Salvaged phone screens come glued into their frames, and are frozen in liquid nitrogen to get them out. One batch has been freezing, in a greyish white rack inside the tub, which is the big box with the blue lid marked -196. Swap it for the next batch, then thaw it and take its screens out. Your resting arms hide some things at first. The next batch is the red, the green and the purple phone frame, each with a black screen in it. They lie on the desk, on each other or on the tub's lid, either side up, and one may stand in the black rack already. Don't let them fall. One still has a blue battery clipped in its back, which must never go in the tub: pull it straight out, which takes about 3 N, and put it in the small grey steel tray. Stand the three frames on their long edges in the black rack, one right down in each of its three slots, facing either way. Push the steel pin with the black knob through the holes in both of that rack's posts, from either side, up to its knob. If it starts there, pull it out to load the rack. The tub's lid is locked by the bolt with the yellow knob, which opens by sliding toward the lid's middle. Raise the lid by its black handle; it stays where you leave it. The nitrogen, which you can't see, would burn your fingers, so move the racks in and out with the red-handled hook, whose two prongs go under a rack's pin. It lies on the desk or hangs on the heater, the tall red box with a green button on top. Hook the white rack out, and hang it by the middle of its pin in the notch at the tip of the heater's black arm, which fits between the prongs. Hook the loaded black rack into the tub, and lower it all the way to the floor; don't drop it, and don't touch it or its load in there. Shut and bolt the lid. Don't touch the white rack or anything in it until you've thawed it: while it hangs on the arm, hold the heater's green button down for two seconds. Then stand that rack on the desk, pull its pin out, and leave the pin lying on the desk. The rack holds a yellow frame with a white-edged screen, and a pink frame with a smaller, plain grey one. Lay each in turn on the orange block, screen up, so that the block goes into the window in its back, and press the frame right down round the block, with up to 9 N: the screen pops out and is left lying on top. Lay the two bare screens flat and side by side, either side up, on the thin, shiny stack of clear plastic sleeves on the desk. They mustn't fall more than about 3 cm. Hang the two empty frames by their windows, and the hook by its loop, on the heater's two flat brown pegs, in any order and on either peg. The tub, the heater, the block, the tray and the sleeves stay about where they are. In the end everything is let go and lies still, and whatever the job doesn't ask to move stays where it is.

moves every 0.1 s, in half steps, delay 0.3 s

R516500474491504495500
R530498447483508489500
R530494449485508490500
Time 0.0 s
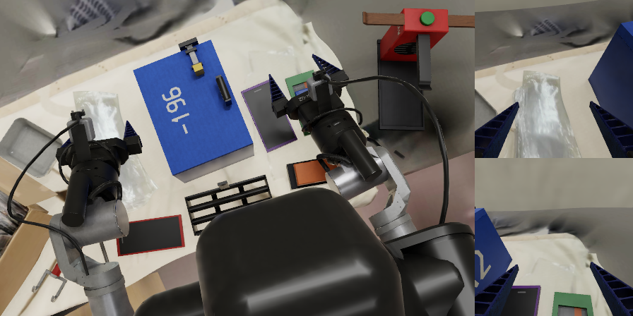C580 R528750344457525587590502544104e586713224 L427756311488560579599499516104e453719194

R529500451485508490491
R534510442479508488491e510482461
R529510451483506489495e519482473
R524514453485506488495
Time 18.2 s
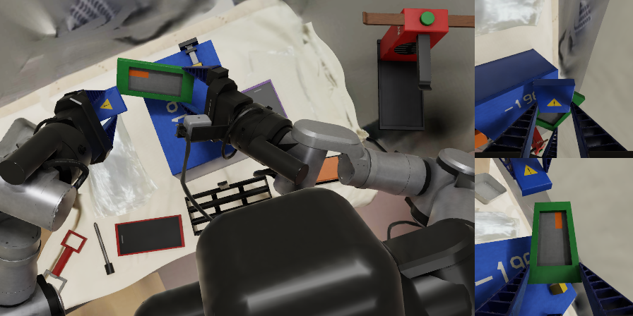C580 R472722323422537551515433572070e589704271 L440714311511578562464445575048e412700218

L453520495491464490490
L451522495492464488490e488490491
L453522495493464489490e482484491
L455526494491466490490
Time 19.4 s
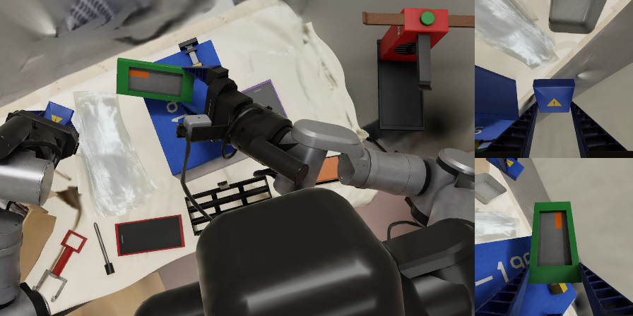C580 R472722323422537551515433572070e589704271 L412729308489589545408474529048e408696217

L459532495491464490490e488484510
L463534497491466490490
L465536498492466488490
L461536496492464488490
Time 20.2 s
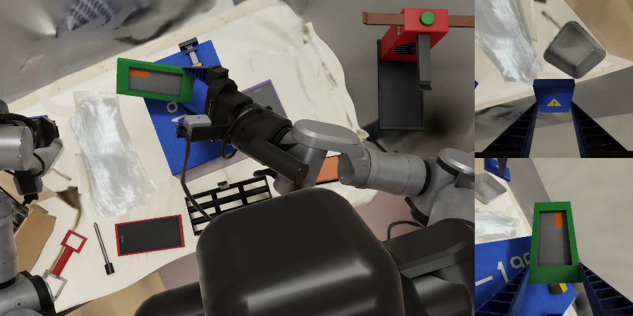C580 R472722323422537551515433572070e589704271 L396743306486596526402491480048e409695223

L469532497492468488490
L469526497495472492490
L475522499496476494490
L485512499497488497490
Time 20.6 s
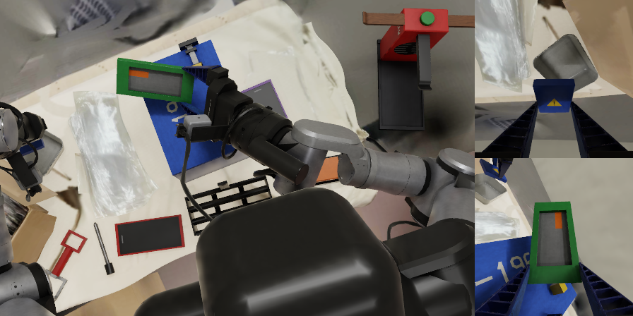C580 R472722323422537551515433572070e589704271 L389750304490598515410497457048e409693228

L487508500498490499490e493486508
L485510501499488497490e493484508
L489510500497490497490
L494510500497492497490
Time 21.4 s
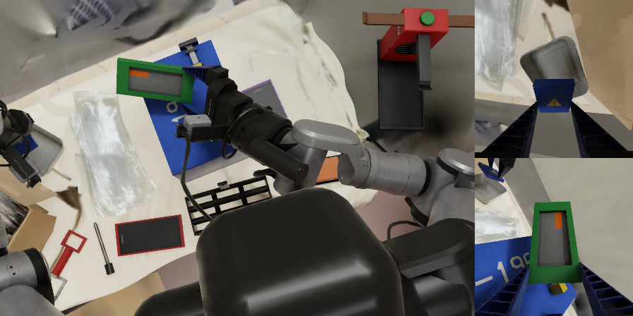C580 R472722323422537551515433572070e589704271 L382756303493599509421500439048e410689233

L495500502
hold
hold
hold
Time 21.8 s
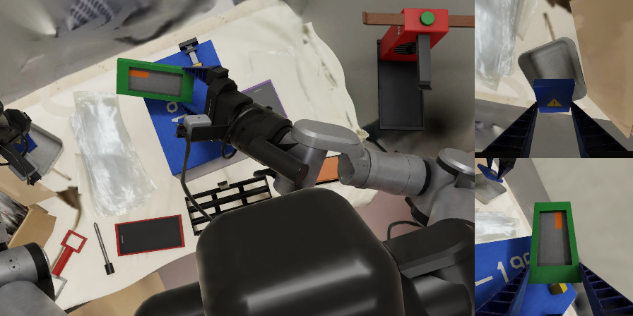C580 R472722323422537551515433572070e589704271 L381758303495600507424501435048e410688235

hold
hold
hold
hold
L501530498
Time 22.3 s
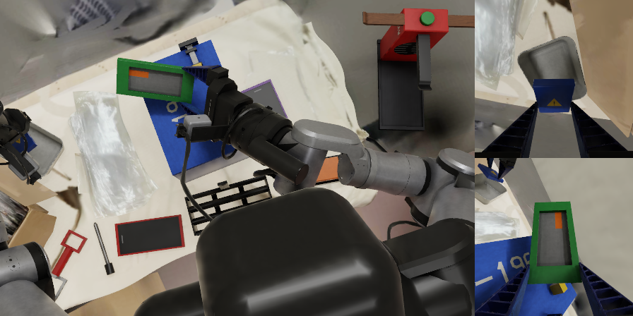C580 R472722323422537551515433572070e589704271 L381758304494600507424500435048e410689235

L501556496
L503564491
L501534492
L500526494
L499530497
L501532496
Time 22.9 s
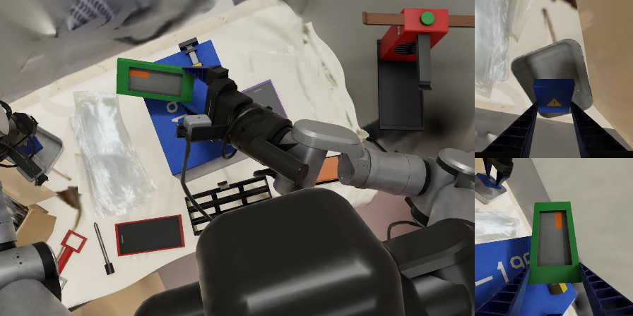C580 R472722323422537551515433572070e589704271 L381766304494600508424501435048e412691236

L501524498
L499520497
L499516497
L501510498
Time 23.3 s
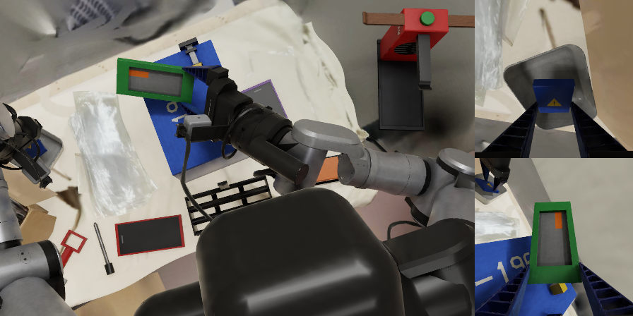C580 R472722323422537551515433572070e589704271 L381772303494600508425501434048e414691237

L500510500
L500512500
L501514498
L501512498
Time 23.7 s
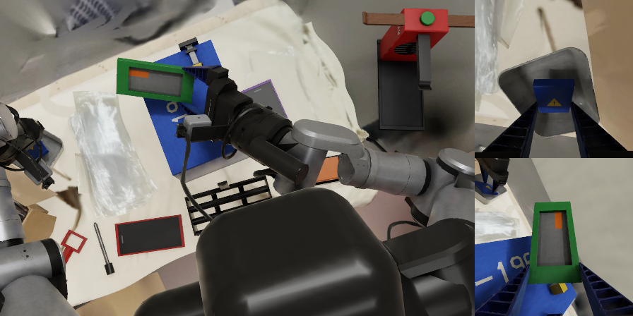C580 R472722323422537551515433572070e589704271 L381775303494600508425501434049e414692238

L501506498
hold
hold
hold
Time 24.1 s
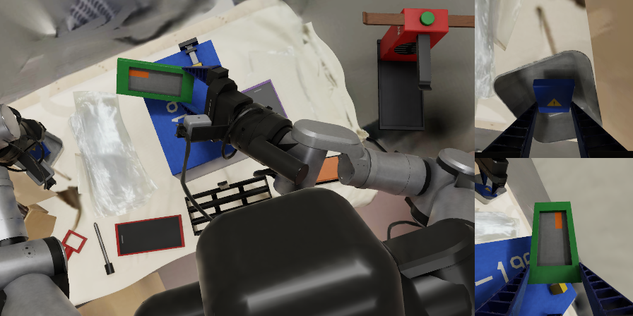C580 R472722323422537551515433572070e589704271 L381777303494600507425501434049e415692238

R510504472509490499490 L500500500500502500514
R521506444516480497490 L500500500500500500510
R525512443514480497490 L500500500500500500508
R523508444516480497490
R526510437517478495490
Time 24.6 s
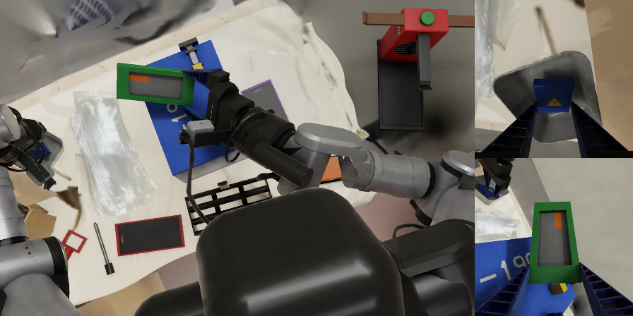C580 R474722319420535549512429570070e592704270 L381777303494600507424500435054e415692238

R523510443512480496490
R521508450513482499490 L500470500
R521506448515480499490 L501440498
R525512443514480497490 L500428500
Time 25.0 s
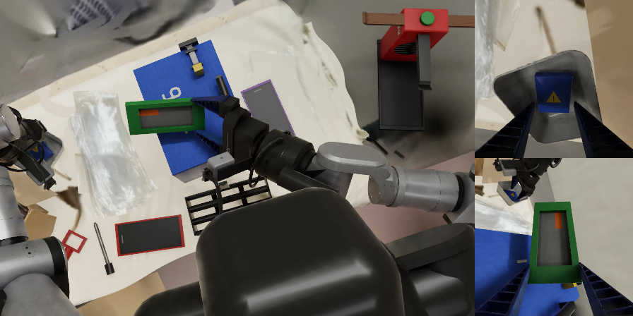C580 R478724307414532540500422562070e603700264 L381777303494600507424500435058e415692238

R517506466508488496490 L506458500
R517508459508486496490 L514462497502506494500
R522506442516478497490 L526454488503510492500
R523510443513480499490 L519452494506510496500
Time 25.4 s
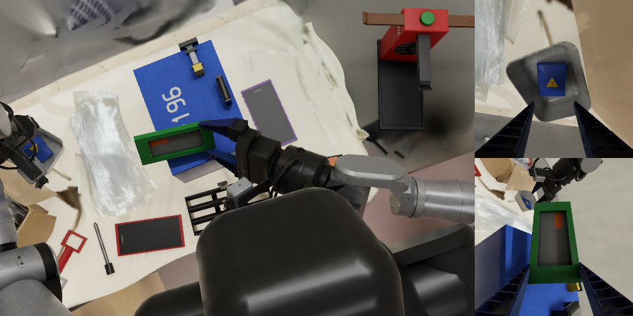C580 R483725297410529531491416553070e611695260 L381766303493599507424499435058e412691235

R525510445513482499490 L534468489507516494500
R527510438517478495490 L546474481508524490500
R525510445514482497490 L541480481506522489500
R512504474506490500490 L544474480508524490500
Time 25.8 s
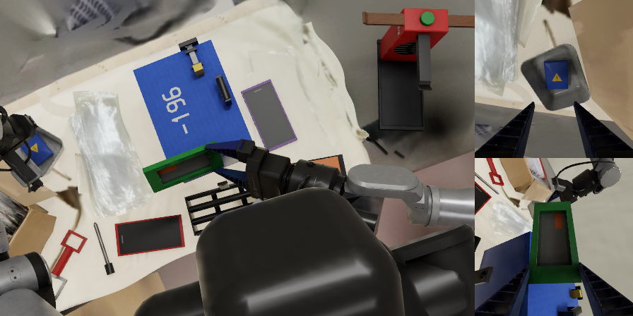C580 R486726287406528521483411543070e616691257 L385758302497599510419503441058e409691230

R504502495 L558470477510532489500
L536482483505520491500
L536480483505518491494e480486467
L553470477509528488494e475484457
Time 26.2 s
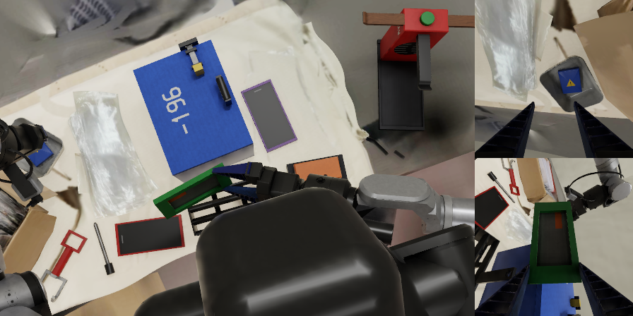C580 R490728278405527514479408534070e620687254 L394752298506599516410512457058e407693223

L535482481505520493500
L539482482505520491500
L554472475509530488500
L537480482507520492500e483484470
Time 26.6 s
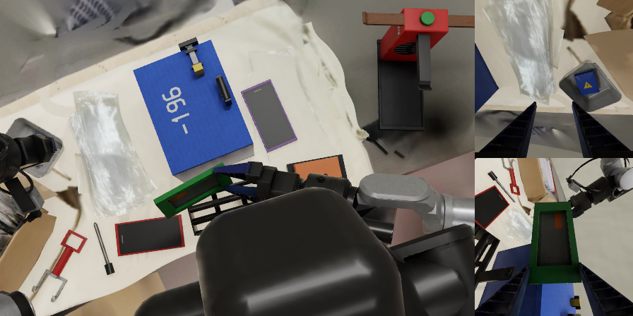C580 R490728278405528514478408534070e620687254 L402748294514597519406519473053e404691215

L537480482507520492500e481478472
L552474475508530490500
L539482482505518491500
L537478482505518491494
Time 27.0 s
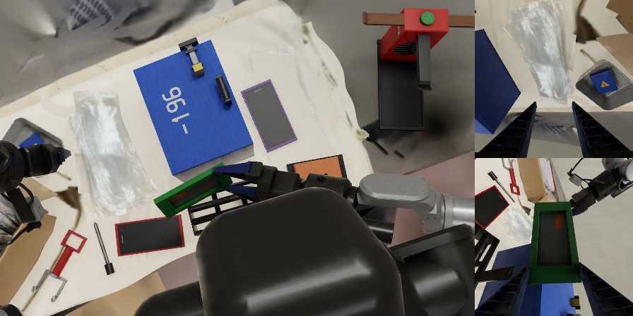C580 R490728278405528514478408534070e620687254 L410743291523595521404525491053e403690211

L554470475509530488494e489482479
L536480483505520491500e485478482
L535482481505520493500
L555472473509530488500
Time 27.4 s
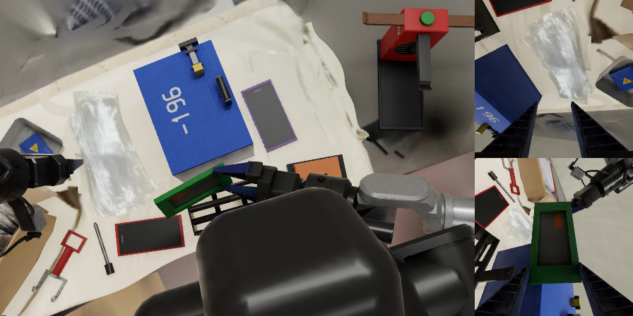C580 R490728278405528514478408534070e620687254 L419738287533592522406531509049e401688207

L537480482505518491500
L537480482505518491500
L555470473509530488500e491484490
L539478482505520491500e488478491
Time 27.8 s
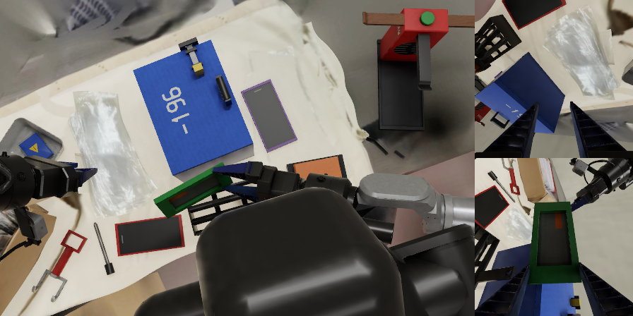C580 R490728278405528514478408534070e620687254 L427734284541589520410535527047e399686204

L535480481505520493494
L555472473509530488494
L537478482505520491500
L537478482503520491500e494488500
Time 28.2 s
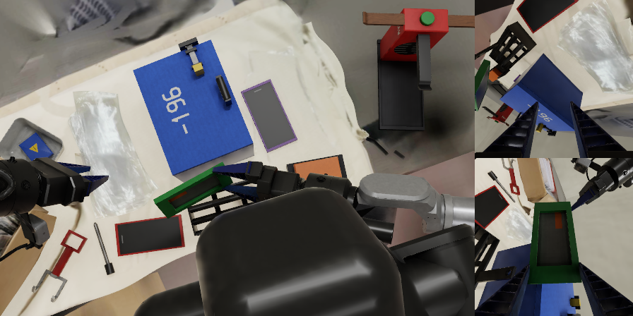C580 R490728278405528514478408534070e620687254 L435729280549585517418538542046e398684202

L554468475509530488500e492484504
L538478484505520493500
L533482485505516493500
L539476480505522491500
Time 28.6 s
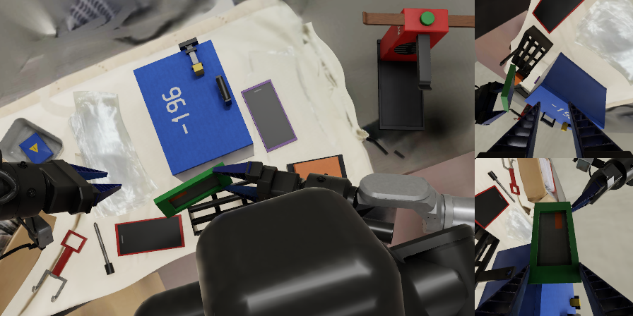C580 R490728278405528514478408534070e620687254 L444724276557581512430541558042e398683203

L540476479505522491500
L523486489504512495500e491484501
L521488489502510494494e490480498
L522486487502512494494
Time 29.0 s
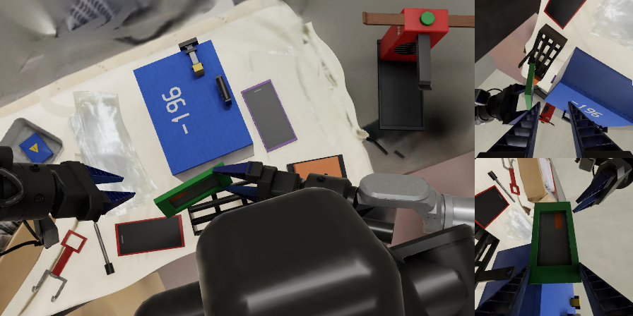C580 R490728278405528514478408534070e620687254 L451720273562578507441541570042e398682204

L521486489502512494500
L518488492501510496500
L516490491501508496500
L516490491501508496500e494488500
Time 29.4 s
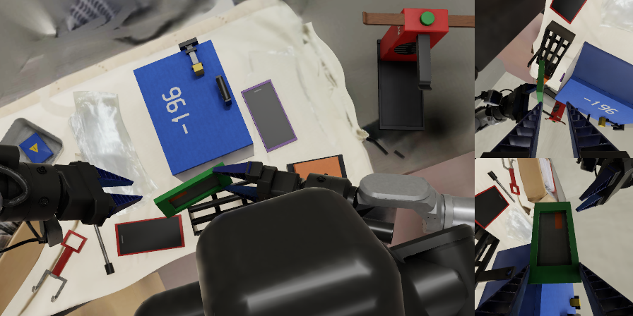C580 R490728278405528514478408534070e620687254 L455718271565576504448540575036e397680205

L514492490501506496500e494486500
L514492492501506496500
L514492492500506496500
L508494495
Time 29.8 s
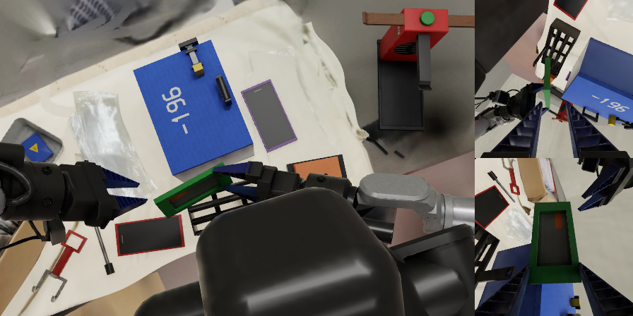C580 R490728278405528514478408534070e620687254 L458716270566575502453540579036e396680206

L504496495
L504496495
L504496495
L503496497
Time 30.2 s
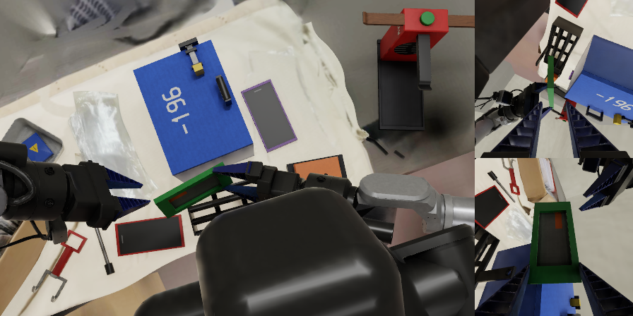C580 R490728278405528514478408534070e620687254 L459715270567575501455540580036e396680206

L503496497
L503498497
L504498495
L503496497
L503496497
L503498497
L504498495
L503498497
L517512495
L526524493
L526528493500500500500
L521522495
L517516495
L512514496
L510512497
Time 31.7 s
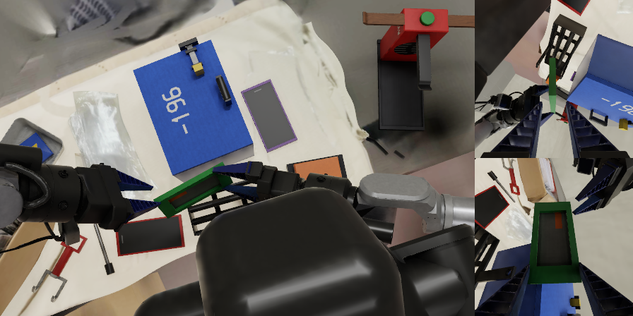C580 R490728278405528514478408534070e620687254 L464720269567574501456540580036e397682206

L510512497
L510512497
L510510497
L509510499
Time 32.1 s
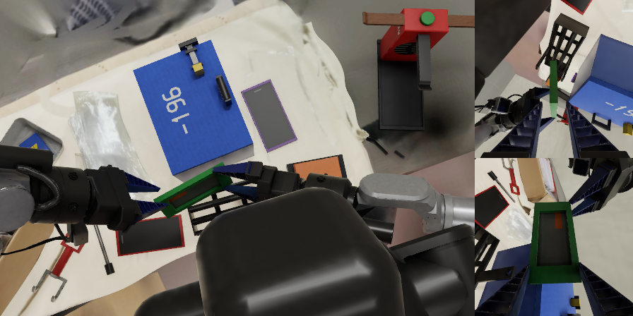C580 R490728278405528514478408534070e620687254 L466722269567574501456539580036e398684206

L507508498
L503504499500500500464
L501502498500500500464
L501500498500500500479
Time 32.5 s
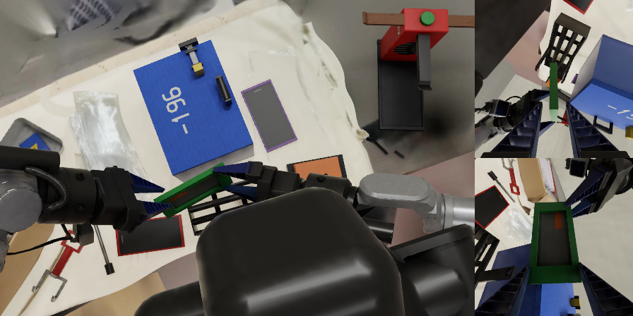C580 R490728278405528514478408534070e620687254 L468724269567574501456540580036e399685206

L501500498500500500490
L501500498500500500490
L501500498500500500490
hold
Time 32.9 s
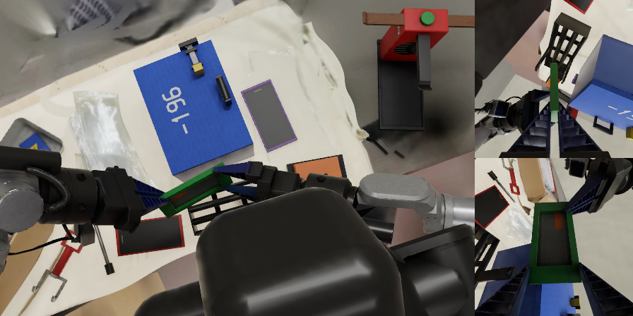C580 R490728278405528514478408534070e620687254 L468724268567574501456539581011e399685206

hold
hold
hold
R500500500500500500522
R500500500500500500522
R500500500500500500518
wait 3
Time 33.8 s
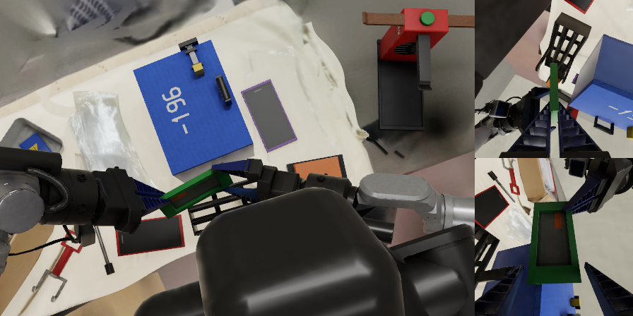C580 R490728278405528514478408534089e620687254 L468724268567574501456539581011e399685206

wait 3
R529492496
R558486492498502499500
R567488491
R546498496491506497500 L471510504508504503490
R532512501484512496500 L442520506516510504490
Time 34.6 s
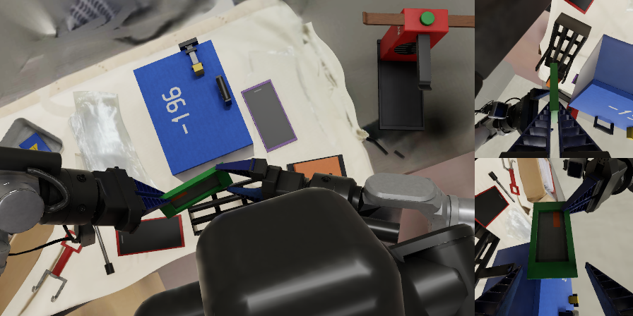C580 R494726278405527514479408534090e622684252 L468724268567574501456539581011e399685205

R525516501482512496500 L435522508515508506490
R523522502480514497500 L450532490517508506490
R519524505478516496500 L461546473519510505490
R518524504479514494500 L469546469515508506490
